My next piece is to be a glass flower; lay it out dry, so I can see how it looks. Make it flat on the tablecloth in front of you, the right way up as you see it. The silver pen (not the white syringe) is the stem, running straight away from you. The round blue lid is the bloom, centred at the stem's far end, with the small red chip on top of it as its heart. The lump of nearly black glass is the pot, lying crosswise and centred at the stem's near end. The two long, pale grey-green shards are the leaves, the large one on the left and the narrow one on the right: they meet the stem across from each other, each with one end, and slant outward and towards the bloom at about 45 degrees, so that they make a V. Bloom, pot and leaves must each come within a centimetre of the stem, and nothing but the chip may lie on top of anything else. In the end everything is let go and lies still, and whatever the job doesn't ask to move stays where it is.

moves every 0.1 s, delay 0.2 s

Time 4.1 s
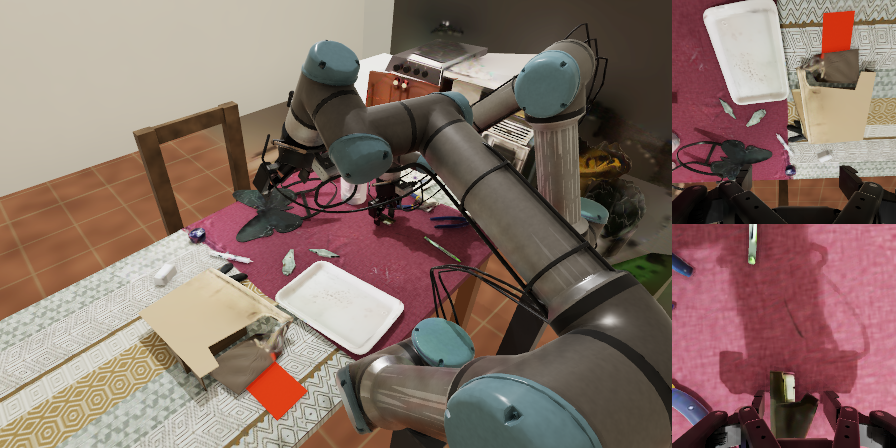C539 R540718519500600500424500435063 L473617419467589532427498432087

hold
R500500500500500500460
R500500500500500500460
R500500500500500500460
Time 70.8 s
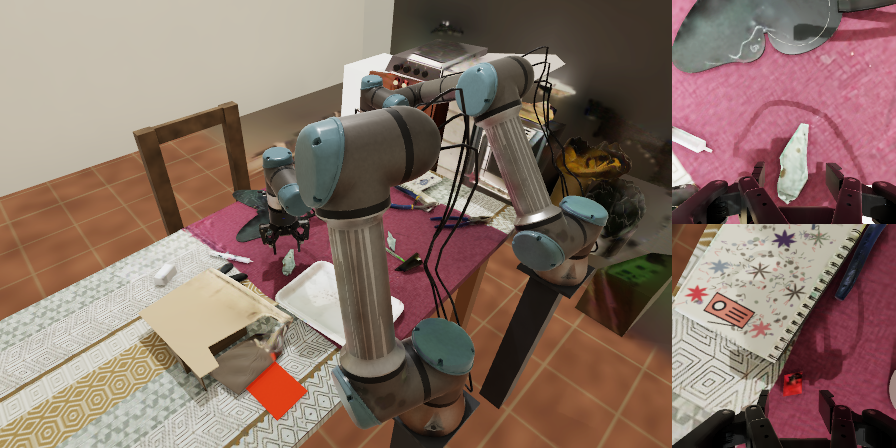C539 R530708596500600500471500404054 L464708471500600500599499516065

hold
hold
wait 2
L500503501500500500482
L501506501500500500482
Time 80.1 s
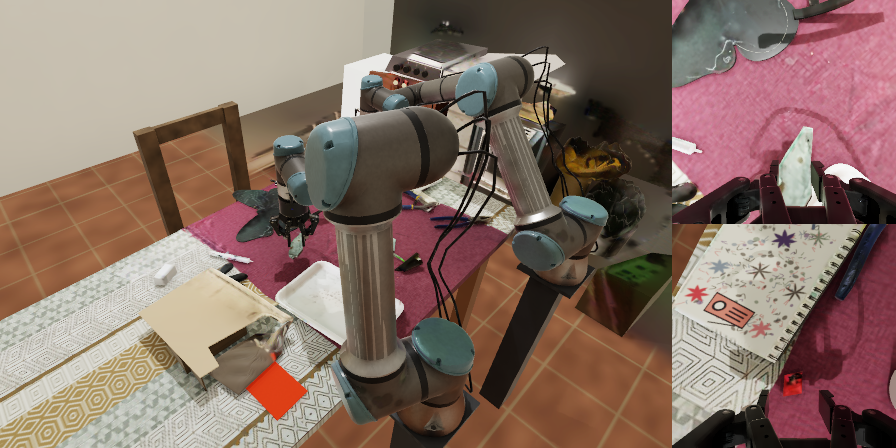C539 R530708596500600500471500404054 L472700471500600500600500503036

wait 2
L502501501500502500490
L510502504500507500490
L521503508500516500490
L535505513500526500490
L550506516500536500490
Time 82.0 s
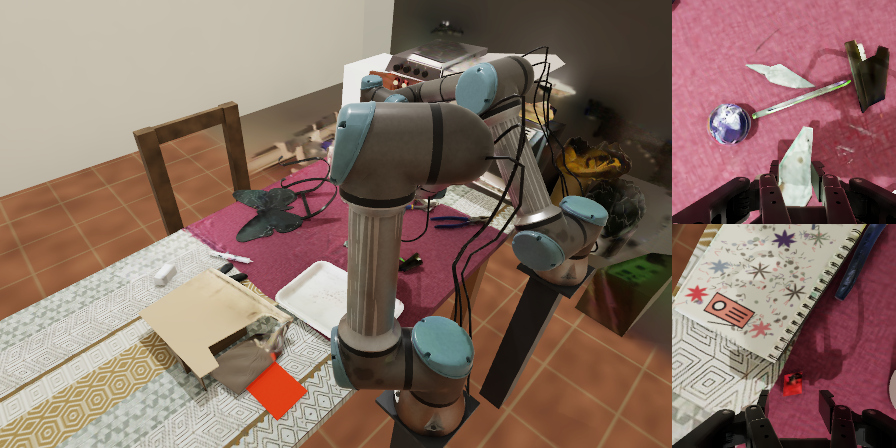C539 R530708596500600500471500404054 L523706479500600500528500404036

L515502498500511500490
L507501499500506500490
L503500500500503500490
hold
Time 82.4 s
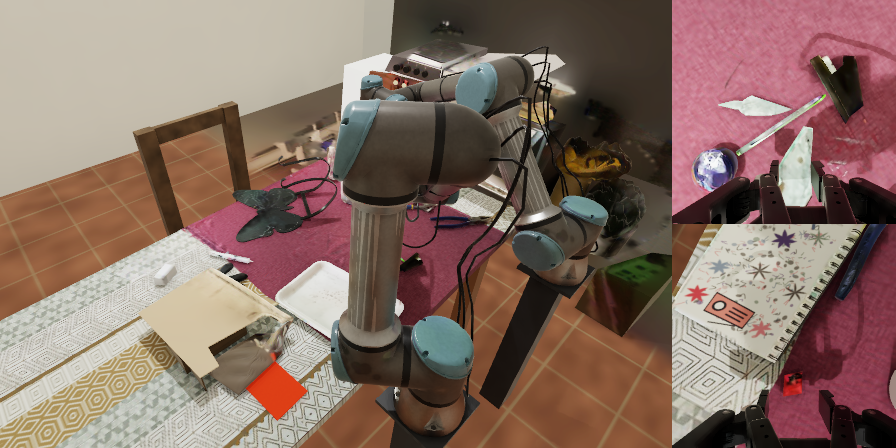C539 R530708596500600500471500404054 L529707479500600499513499401036

hold
hold
hold
L501506500
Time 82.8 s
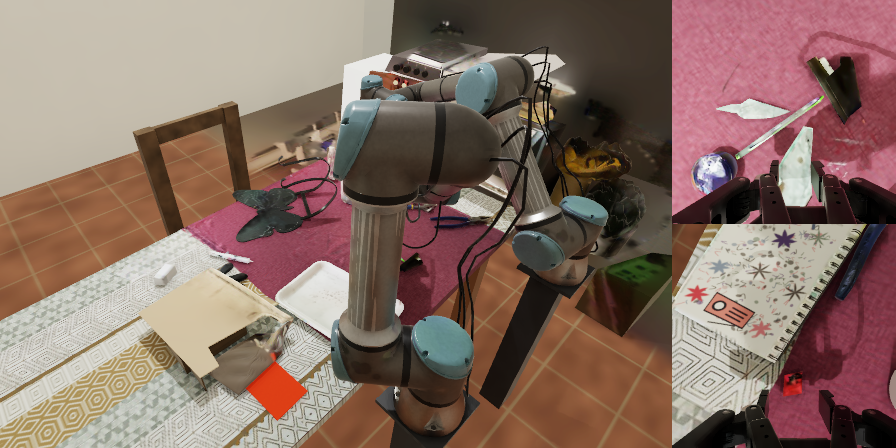C539 R530708596500600500471500404054 L530707479500600499512499401036

L501512500
L501518500
L501523500
L501525500
L501526500
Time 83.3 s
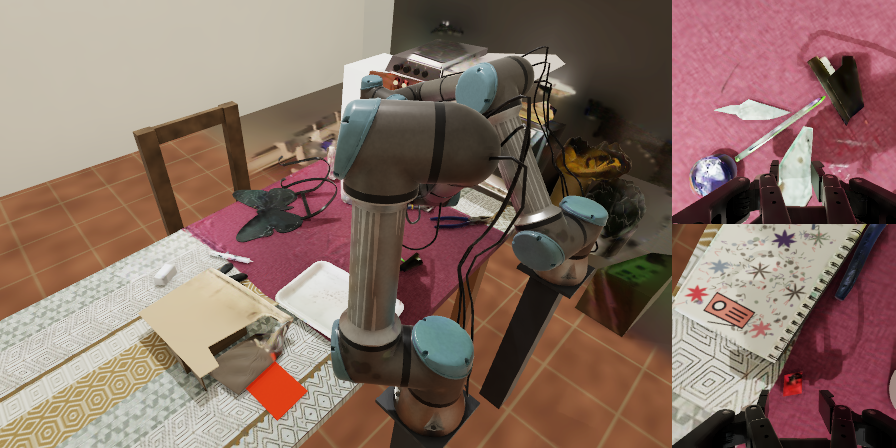C539 R530708596500600500471500404054 L530710479500600500511500401036

L501522500
L500517500
L500512499
L500508499
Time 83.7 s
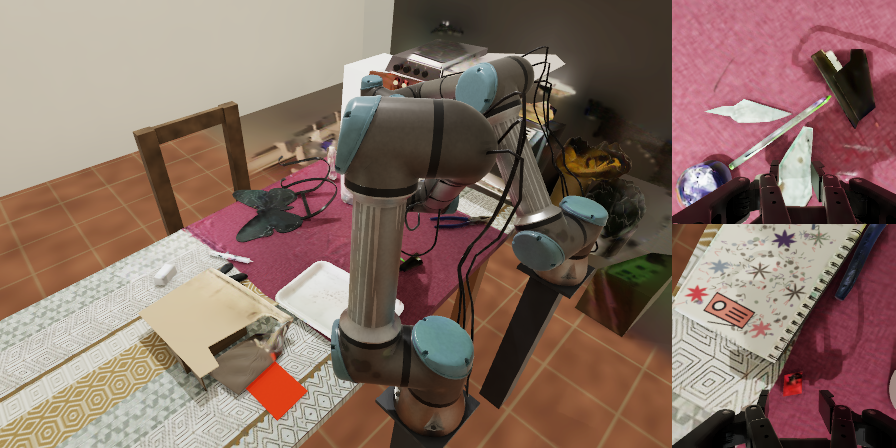C539 R530708596500600500471500404054 L530715479500600500511500401036

L500506499
L500504499500500500514
L500503499500500500508
L500503499500500500508
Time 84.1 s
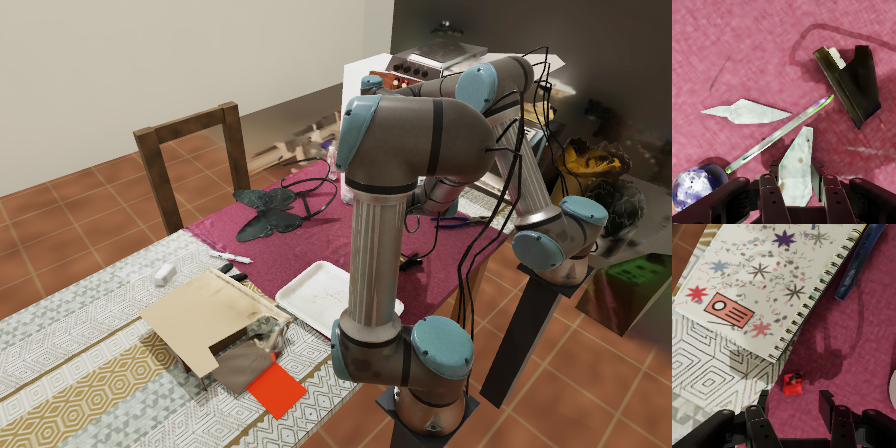C539 R530708596500600500471500404054 L530717479500600500511500401036

L500502499500500500508
L500502500500500500505
hold
hold
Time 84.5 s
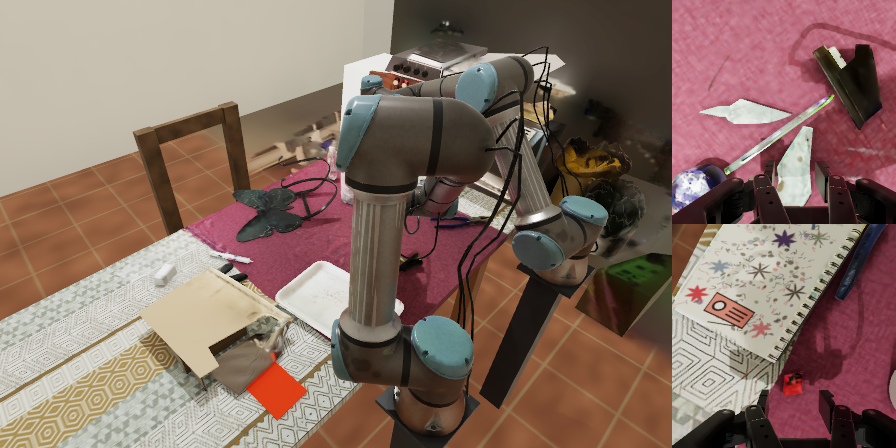C539 R530708596500600500471500404054 L530717479500600500511500401044

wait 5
L500488500
L500477500
L496466498
L492457497
L479447490500500500540
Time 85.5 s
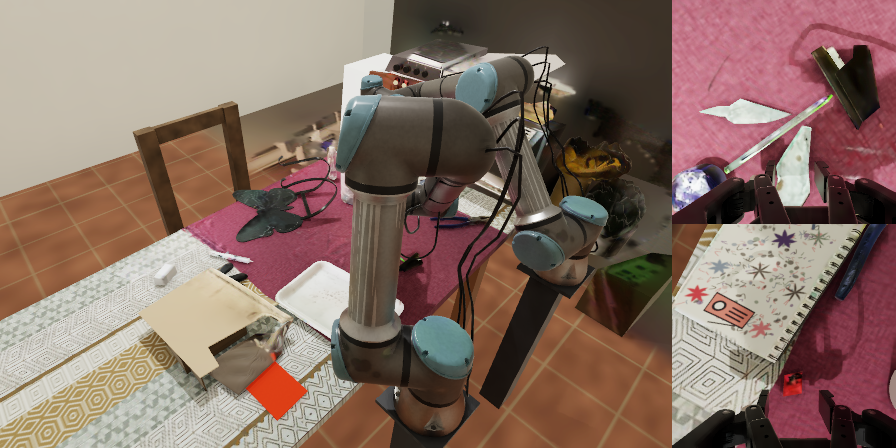C539 R530708596500600500471500404054 L530714479500600500511500401044

L466439483500500500540
L456432478500500500540
L450428474500500500540
L460444479500500500530
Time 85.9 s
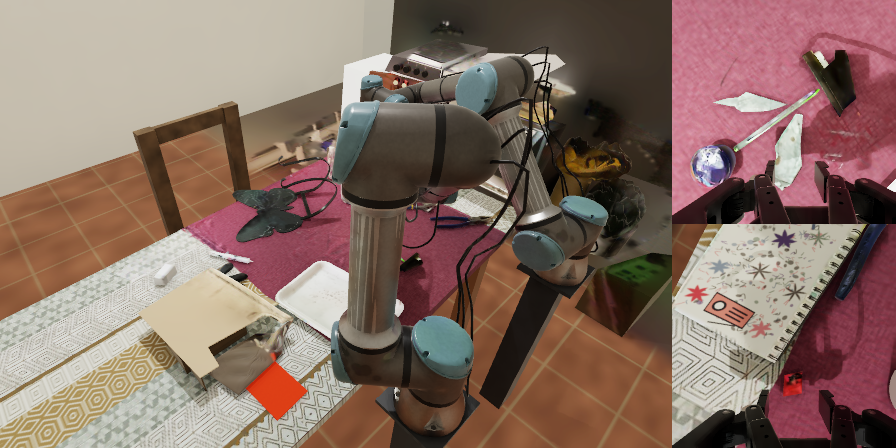C539 R530708596500600500471500404054 L525702476500600499511499401058

L458443478500500500515
L457441477
L452435475
L448429473
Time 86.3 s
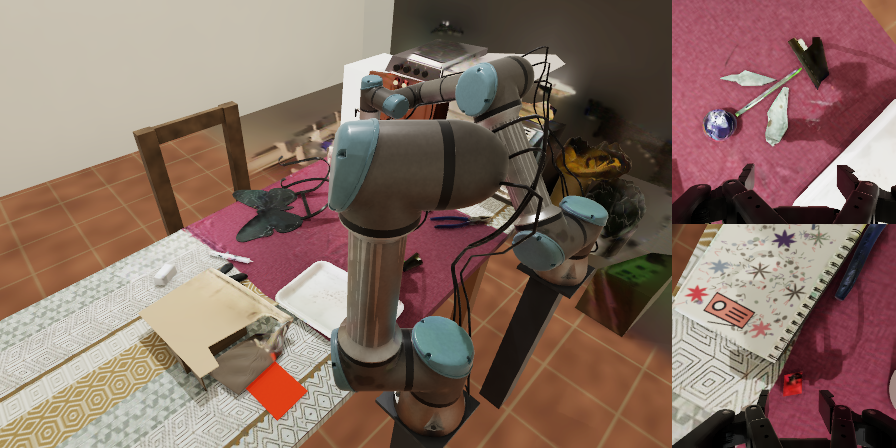C539 R530708596500600500471500404054 L514687471500600499511499401087

L459444478
L472461484
L484477491
L492488495
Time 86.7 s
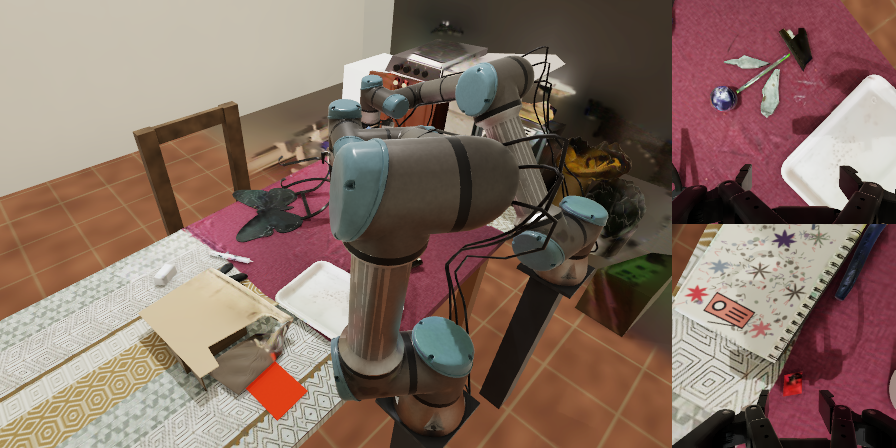C539 R530708596500600500471500404054 L503673465500600499511499401087

L496494498
L498496499
L499498500
hold
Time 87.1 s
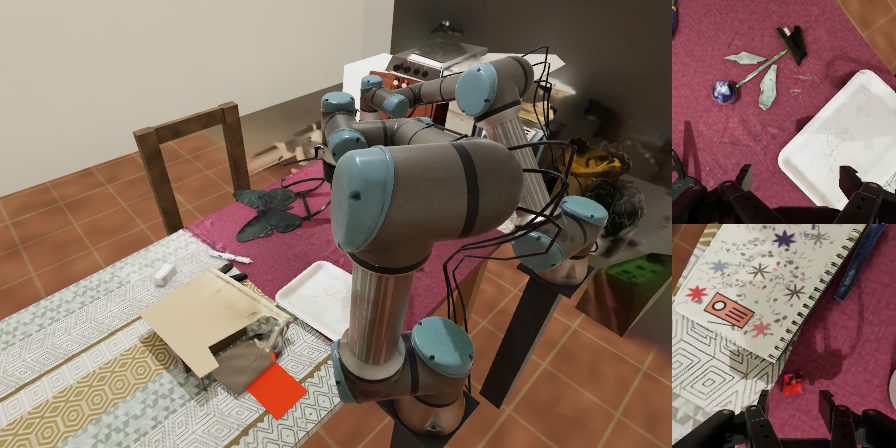C539 R530708596500600500471500404054 L501670464500600499511499401087

hold
hold
hold
R501506499500500500484
R502512499500501500484
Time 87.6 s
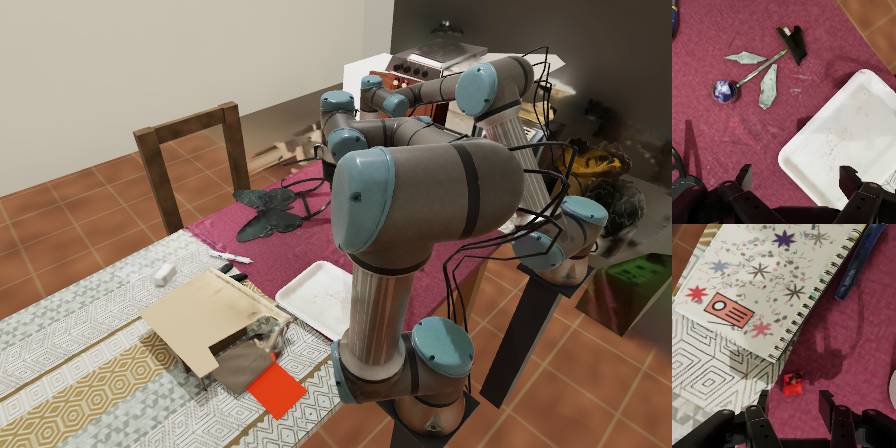C539 R530708596500600500471500404054 L501670464500600499511499401087

R502518498500502500484
R503522498
R503522498500503500491
R502523499
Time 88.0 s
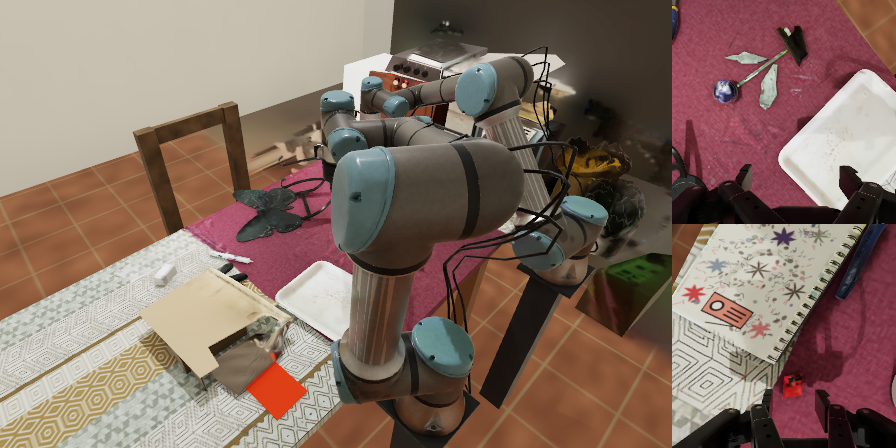C539 R530710596500600500470500405038 L501669464500600500511500401087

R502523499
R501519500
R501515500
R501510500
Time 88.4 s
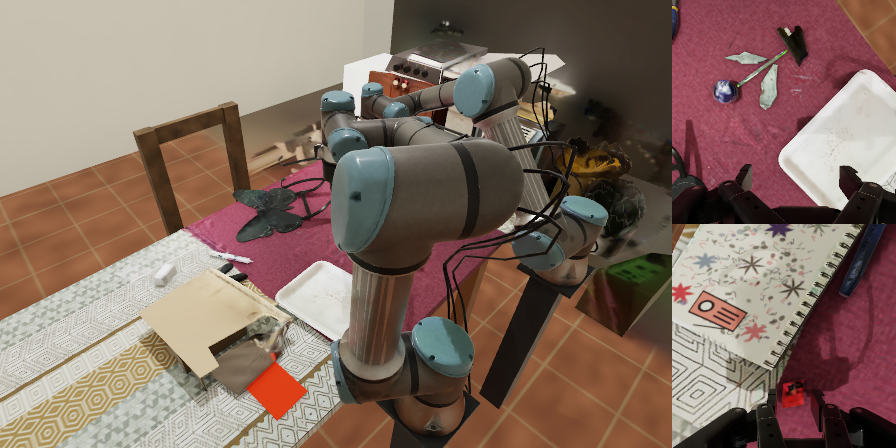C539 R530715595500600500468500405038 L501670464500600499511499401087

R500507500
R500505500
R500504500
R500503500
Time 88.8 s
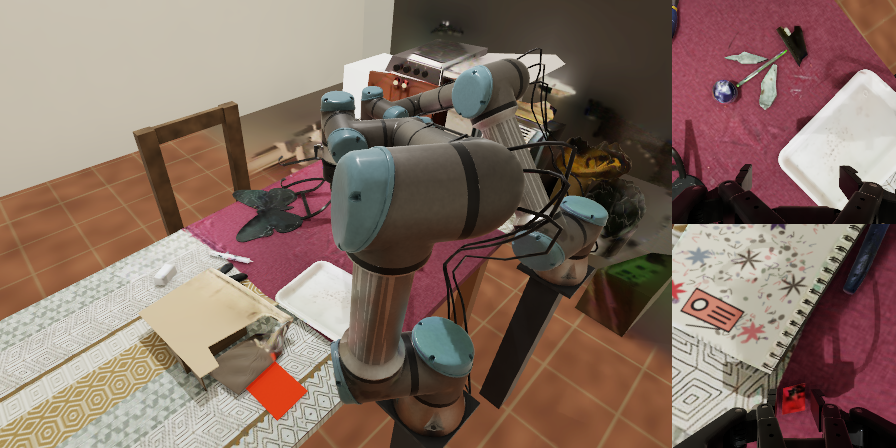C539 R530717596500600500468500405038 L501670464500600499511499401087

R500502500
R500502500499500500462
R501501500499500500462
R500500500499500500462
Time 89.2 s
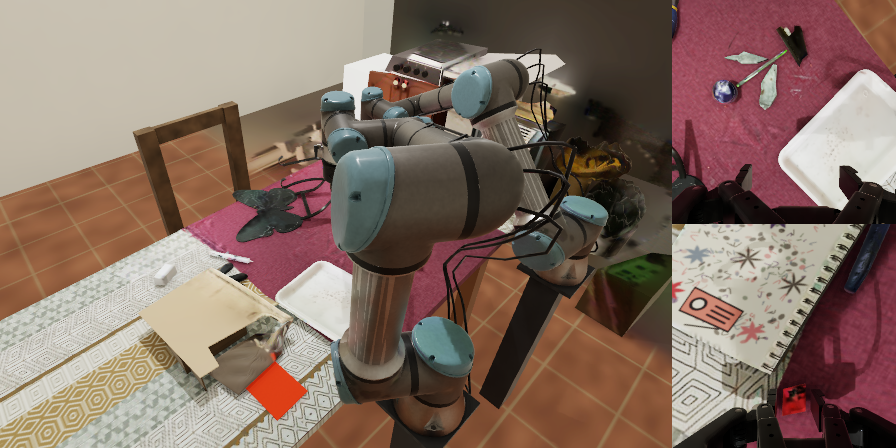C539 R530718596500600500468500405038 L501670464500600499511499401087

R500499500
R500499500500500500470
R500499500500500500477
R500499500500500500477
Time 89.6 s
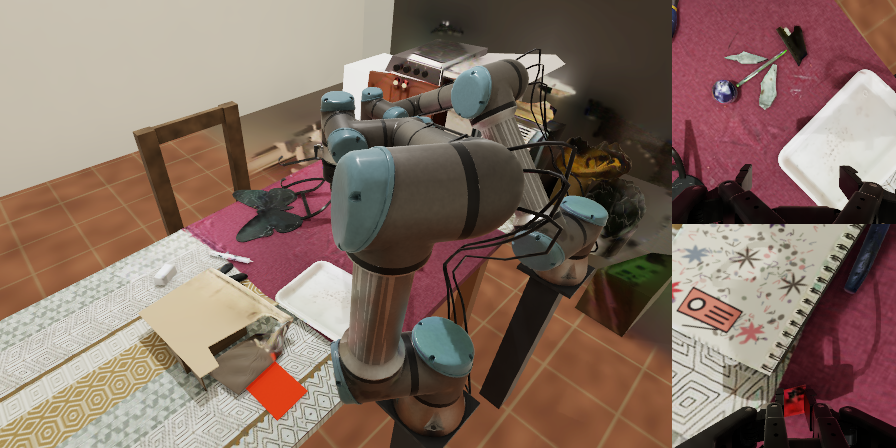C539 R530718595500600499468499405024 L501670464500600499511499401087

R500499500501500500476
hold
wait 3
R500488500
R500478500
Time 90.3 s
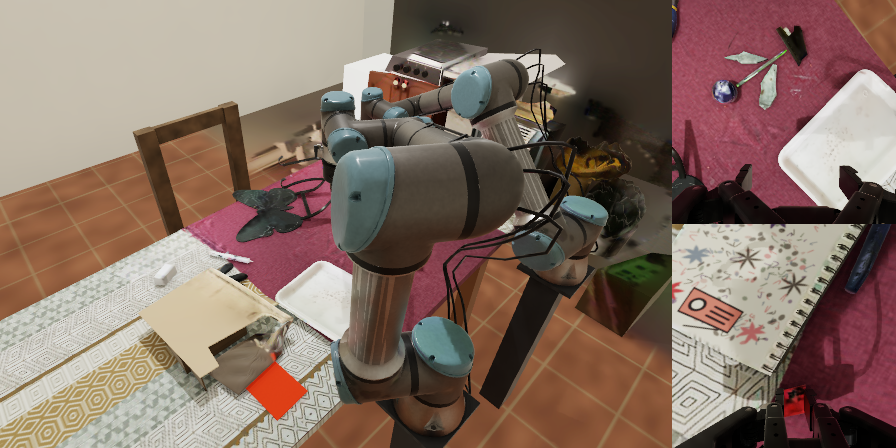C539 R530718596500600500468500405024 L501670464500600499511499401087

R502467496
R503459493
R508454484
R512452476
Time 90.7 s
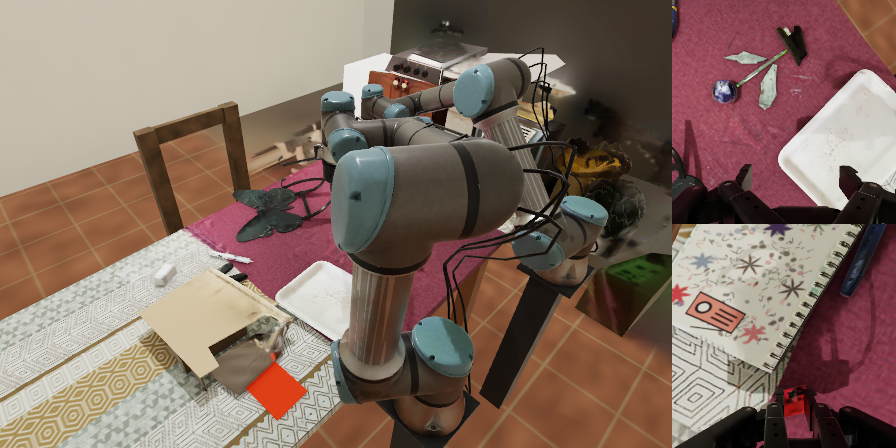C539 R531713595500600500468500405024 L501670464500600499511499401087

R511463479
R509475484
R505486490
R503494495
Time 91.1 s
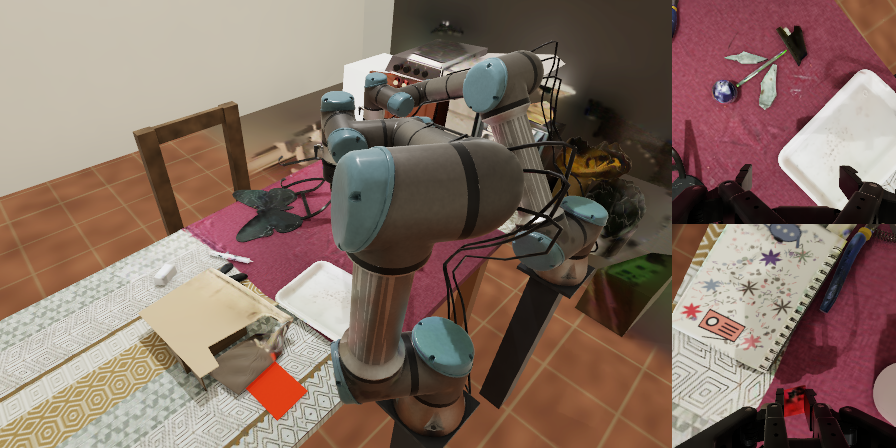C539 R533702590500600501468501405024 L501670464500600499511499401087

R501497497
hold
hold
hold
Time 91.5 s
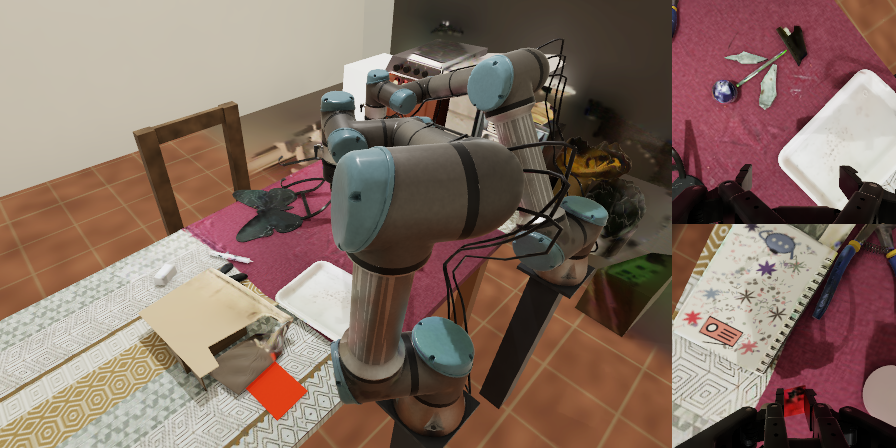C539 R534700589500600500468500405024 L501670464500600499511499401087

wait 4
R500502501
hold
hold
hold
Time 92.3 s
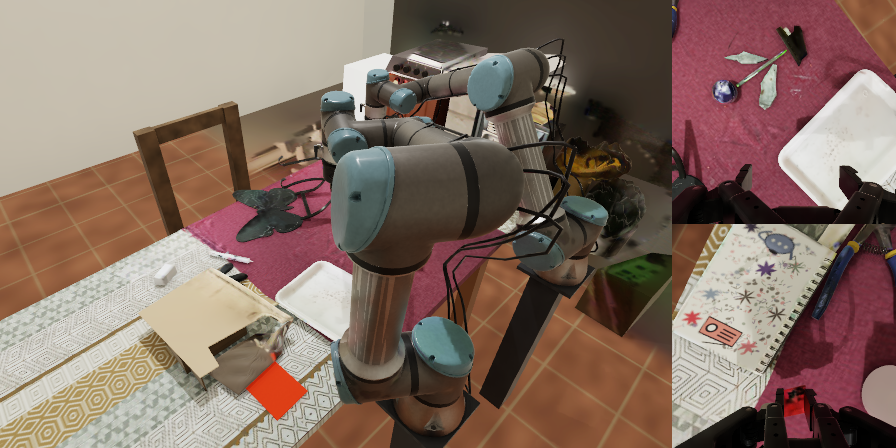C539 R534700589500600500468500405024 L501670464500600499511499401087

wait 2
R504500497499499500490
R514500489499497500490
R529500476499495500490
R545500462500493500490
R559501447500491500490
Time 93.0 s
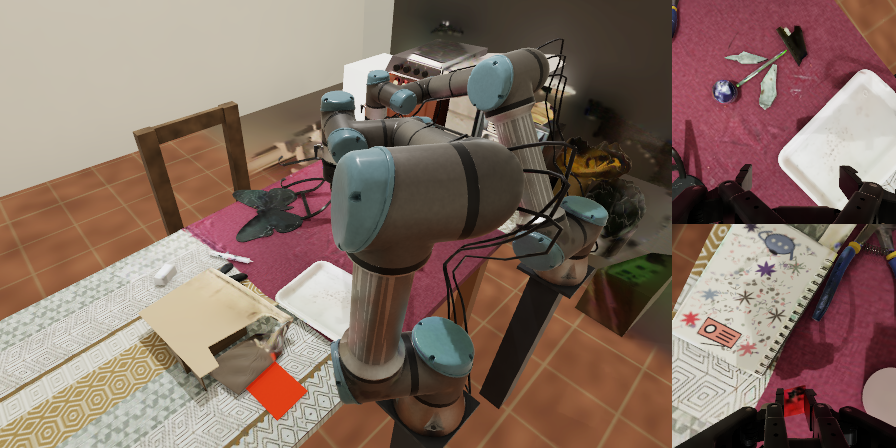C539 R535701588500600499469500405024 L501670464500600499511499401087

R569504435500489500490
R574507428500488500490
R573510426500489500490
R565511431501490500490
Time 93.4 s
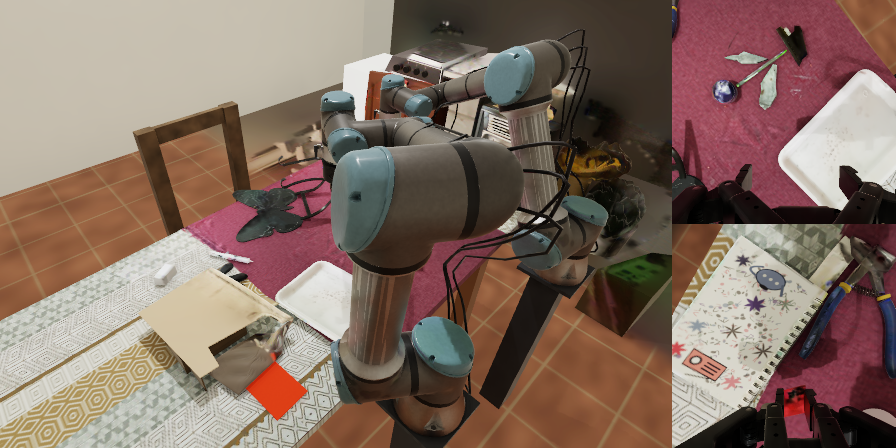C539 R550702575500600499477499403024 L501670464500600499511499401087

R551509445501492500490
R534506463501495500490
R520503478500497500490
R511501488
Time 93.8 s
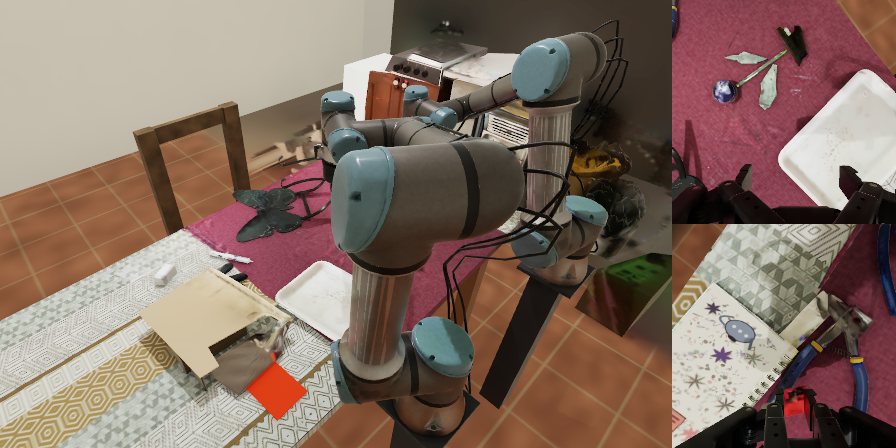C539 R564704560500600500484500401024 L501670464500600499511499401087

R505500494
R502499497
hold
hold
